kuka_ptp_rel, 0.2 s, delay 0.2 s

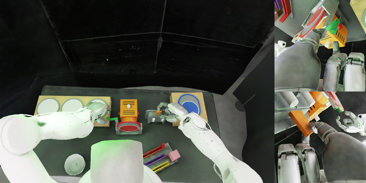R joints 65 -66 7 93 -72 -7 14, 482 -168 185, 7 77 -63, -99 1 -10, 6, tips -41 -87 193, -42 -101 193, -26 -78 97, -6 -80 91, 13 -87 80. L joints 146 -22 -75 120 -33 -29 -12, 429 109 220, 2 -26 -97, 100 7 0, 29, tips -45 78 195, -45 114 195, -25 78 97, -4 81 92, 15 85 82. Camera 48 -43 1220, 48 0 -88, 4 -100 2

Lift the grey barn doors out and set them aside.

R: PTP_REL {A1 -0.20, A2 0.25, A3 -0.10, A4 -0.37, A5 -0.01, A6 -0.13, A7 0.10}
R: GRIP(0.0)
L: GRIP(31.5)
